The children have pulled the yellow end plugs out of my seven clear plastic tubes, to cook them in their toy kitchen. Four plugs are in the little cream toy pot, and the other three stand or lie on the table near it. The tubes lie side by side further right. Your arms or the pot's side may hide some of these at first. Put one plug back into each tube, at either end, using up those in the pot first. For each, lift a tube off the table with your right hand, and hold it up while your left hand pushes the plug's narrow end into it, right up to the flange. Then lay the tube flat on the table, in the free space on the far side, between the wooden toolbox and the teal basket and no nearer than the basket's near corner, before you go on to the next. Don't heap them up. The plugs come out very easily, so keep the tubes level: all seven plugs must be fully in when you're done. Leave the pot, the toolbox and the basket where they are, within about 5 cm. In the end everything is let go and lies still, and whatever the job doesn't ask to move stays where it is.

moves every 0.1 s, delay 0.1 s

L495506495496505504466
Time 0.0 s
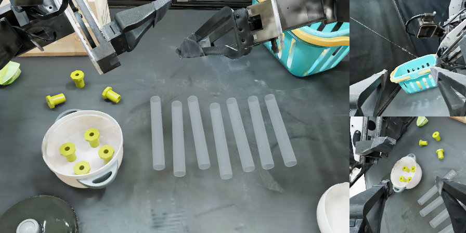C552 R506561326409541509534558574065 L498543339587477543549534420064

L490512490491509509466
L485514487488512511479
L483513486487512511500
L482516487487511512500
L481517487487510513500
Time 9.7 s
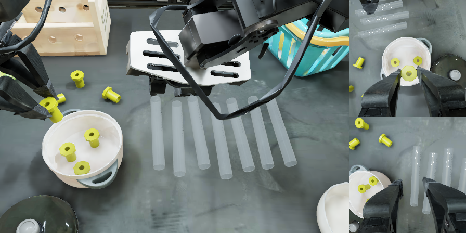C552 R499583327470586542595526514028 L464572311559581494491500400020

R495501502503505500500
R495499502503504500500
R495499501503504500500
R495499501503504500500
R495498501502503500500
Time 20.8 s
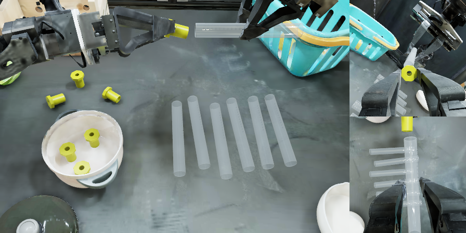C552 R525560335451587500499499600018 L503557335595494529518432429020

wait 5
L501501501
L502500502
L503501502
L505502501500499500490
L506503501
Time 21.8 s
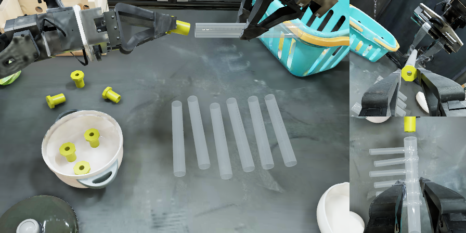C552 R525560335451587500499499600018 L503556336595493530517431430020

L506505500
L506506498
L505507498
L503507498
L502506498
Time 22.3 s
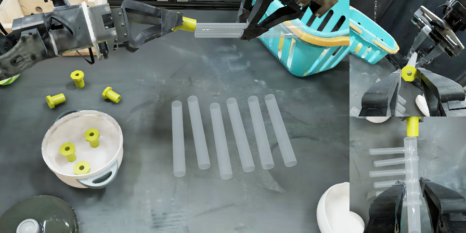C552 R525560335451587500499499600018 L505556336595493531517430430020

L501506497
L501506497
L501506498
L501505498
L501504498
L501502497
L501501498
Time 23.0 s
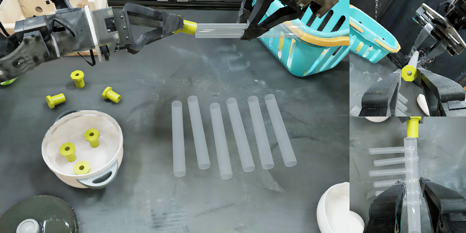C552 R525560335451587500498499600018 L505557337595494531519431430020

hold
L501501497
L501500497
hold
L500499498
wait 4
L500498499
L501498498500501499490
L501496498
L500496500
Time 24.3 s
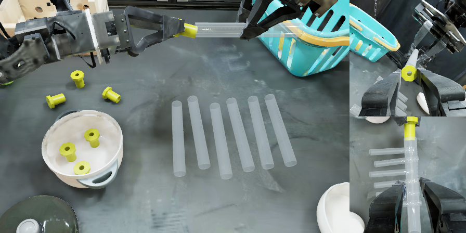C552 R525560335450587500499499600018 L506558336595494530518431430020

L500495500
L500495501500500498490
L501496501
L501496501
L502497501
L502499502
L503499502
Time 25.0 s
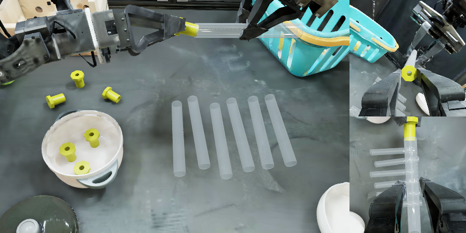C552 R524560335450587500498499600018 L506557335595493530517432429020

R501502501 L504499502
L503500502
L502499502
L501499502
L501499502
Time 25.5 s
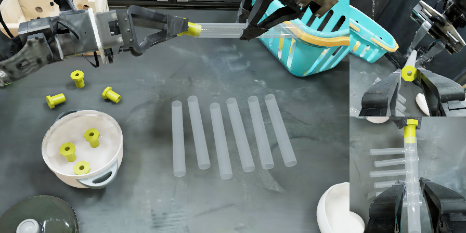C552 R525560335450587500498499600018 L507557335595493530517431429020

hold
hold
L500499502
hold
hold
hold
L500499502
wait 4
L501503500501498495490
L501505499501496490490
L503505499501497487490
R500500498 L504504498500499486490
L505504499500500488490
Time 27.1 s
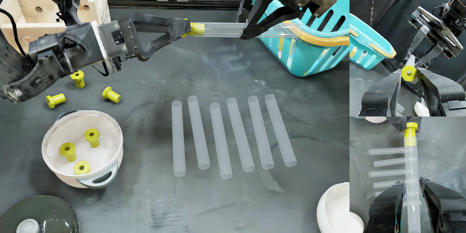C552 R525561335451587500499499600018 L508558336592479533509430430020

R500499498 L505503499500500490490
R500499498 L505503498500500494490
L506502498500500496490
L505502499
R500498499 L506501499
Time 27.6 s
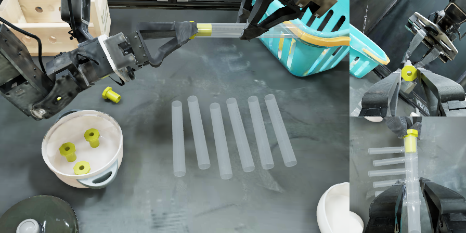C552 R525561336451587500499499600018 L511558336589469534502429429020

R499499499 L504500498
R498498499 L503500498
R497498498 L503500497
R497498498 L502500497
R497498498 L502499498
R497498498 L502499498
R497498498 L502499498
R497498498 L502499497
R497497498 L502499497
R497498498 L502499497
R497498498 L502499498
R497498498 L502499497
R497498498 L502499497
R497498498 L499498498500501501490
R497498498 L496498498500501502490
R497498498 L494499499500501503490
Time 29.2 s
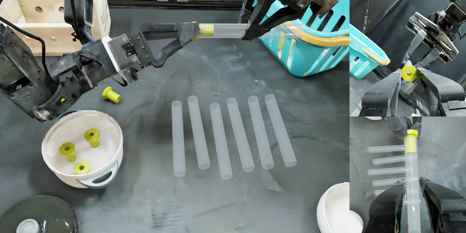C552 R526561336452588500499499600018 L511559336589469534502429430020

R497498498 L497499499
R497498498 L501498499
R498498498 L503499499
R498498498 L506499499
R498498498 L505498499
